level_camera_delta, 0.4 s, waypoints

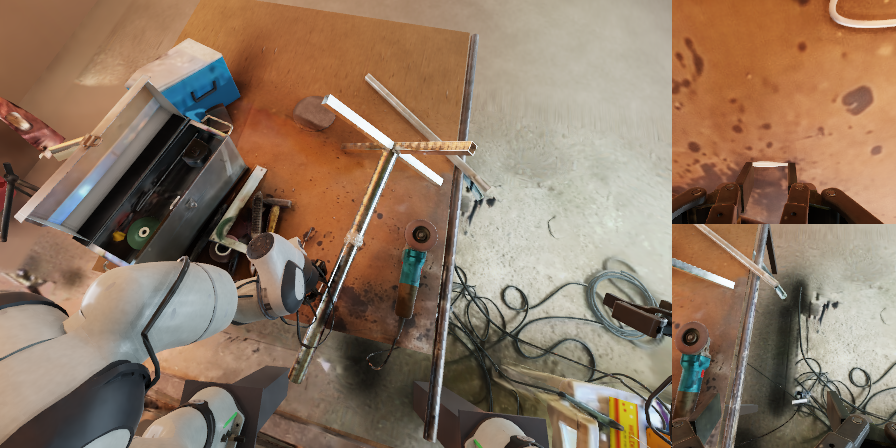R 494 522 38, 3 87 50, 99 4 -12, 88. L -68 920 110, 32 94 -13, 40 -1 91, 32. Camera 934, -3 94 33, 100 3 0

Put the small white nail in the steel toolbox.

L477453512500500500468
